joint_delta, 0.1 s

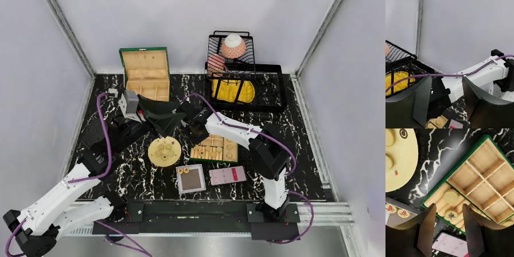R joints 48 112 86 -45 3 9, 282 -3 72, 27 21 -94, 62 -79 0, 39. L joints -44 50 54 15 14 -18, 195 44 445, 49 -81 32, -87 -45 21, 44. Camera -163 -6 950, 51 1 -86, 0 -100 -1

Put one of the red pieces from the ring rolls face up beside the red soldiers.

R497519471539499497501 L500500500500500500501
